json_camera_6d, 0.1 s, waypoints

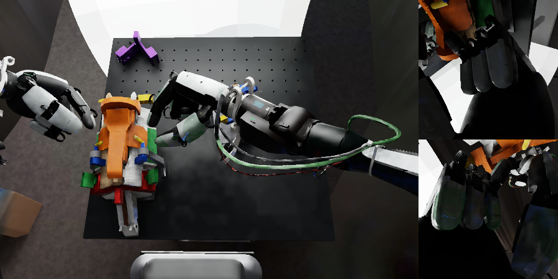R -95 -16 616, -91 38 -15, 41 76 -50, 24, tips 40 96 68, 43 50 76, 23 76 1, 39 72 -12, 53 71 -25. L -225 -27 608, 97 14 -21, 22 -7 97, 25, tips 33 -98 76, 36 -51 82, 15 -76 10, 30 -76 -4, 44 -76 -15. Camera 700, -3 -39 -92
{"right": {"position": [-0.095, -0.016, 0.616], "rotation": [0.078, 0.520, 0.850, 0.406, 0.762, -0.504], "gripper": 0.024, "thumb": [0.040, 0.096, 0.068], "index": [0.043, 0.050, 0.076], "middle": [0.023, 0.076, 0.001], "ring": [0.039, 0.072, -0.012], "little": [0.053, 0.071, -0.025]}, "left": {"position": [-0.225, -0.027, 0.608], "rotation": [-0.127, 0.987, 0.095, 0.223, -0.065, 0.973], "gripper": 0.025, "thumb": [0.033, -0.098, 0.076], "index": [0.036, -0.051, 0.082], "middle": [0.015, -0.076, 0.010], "ring": [0.030, -0.076, -0.004], "little": [0.044, -0.076, -0.015]}}

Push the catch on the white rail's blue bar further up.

{"right": {"position": [-0.100, -0.010, 0.615], "rotation": [0.078, 0.529, 0.845, 0.420, 0.752, -0.509], "gripper": 0.030, "thumb": [0.040, 0.095, 0.068], "index": [0.043, 0.050, 0.076], "middle": [0.023, 0.076, 0.001], "ring": [0.039, 0.072, -0.012], "little": [0.053, 0.071, -0.025]}, "left": {"position": [-0.226, -0.026, 0.608], "rotation": [-0.133, 0.987, 0.094, 0.231, -0.062, 0.971], "gripper": 0.030, "thumb": [0.033, -0.097, 0.075], "index": [0.036, -0.052, 0.082], "middle": [0.015, -0.076, 0.010], "ring": [0.030, -0.076, -0.004], "little": [0.044, -0.076, -0.015]}}
